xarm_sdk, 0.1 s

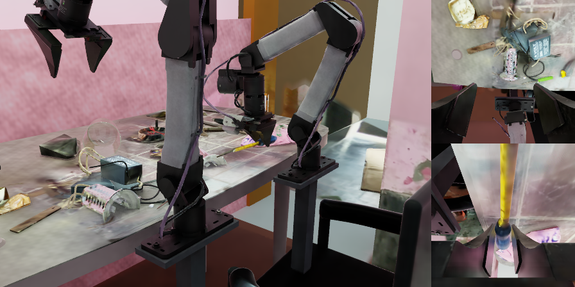R 151 -233 51, -5 0 -100, 100 2 -5, 25. L 274 281 309, 49 2 -87, 1 -100 -2, 87. Camera -558 813 443, 62 -73 -30, -76 -65 0
right.set_servo_cartesian([150.9, -233.0, 51.3, -176.9, 0.2, 91.3])
right.set_gripper_position(242)
left.set_servo_cartesian([273.8, 280.5, 309.2, -178.9, -29.2, 0.0])
left.set_gripper_position(850)

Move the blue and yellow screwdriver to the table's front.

right.set_servo_cartesian([159.9, -228.2, 46.1, -179.6, -0.2, 92.8])
right.set_gripper_position(0)
left.set_servo_cartesian([273.8, 280.5, 309.3, -178.9, -29.2, 0.0])
